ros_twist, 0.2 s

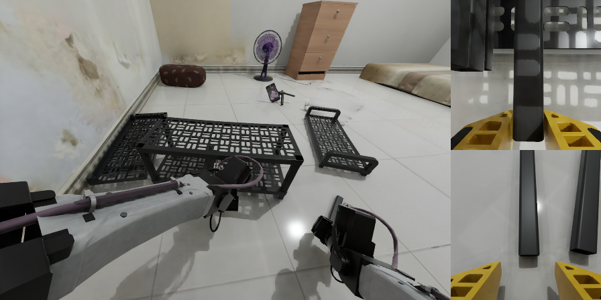R 235 -367 46, 51 -50 -70, -70 -71 -1, 45. L 334 -12 87, 50 -5 -87, -11 -99 0, 22. Camera 59 -2 547, 76 -5 -65, -4 -100 3

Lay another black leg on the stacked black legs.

right_twist: {linear: {x: 0.000, y: 0.000, z: 0.000}, angular: {x: 0.00, y: 0.00, z: 0.00}}
right_gripper: {position: 0.046}
left_twist: {linear: {x: 0.003, y: -0.001, z: 0.000}, angular: {x: 0.00, y: 0.00, z: 0.00}}
left_gripper: {position: 0.000}
